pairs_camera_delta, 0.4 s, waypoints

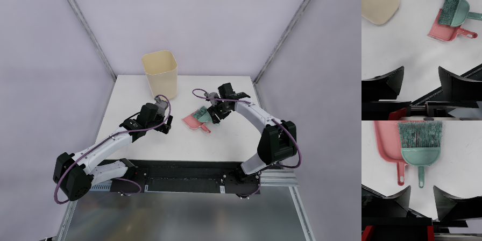R 223 -14 847, -22 21 95, 76 -58 30, 61. L -100 15 794, 41 -22 89, 87 40 -30, 96. Camera 835, -1 -50 -87

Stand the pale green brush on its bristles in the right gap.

R: position x=-4 y=+12 z=+33 rotation rx=-0.2 ry=+0.0 rz=-0.2 grip=+1 | L: position x=+0 y=+0 z=+0
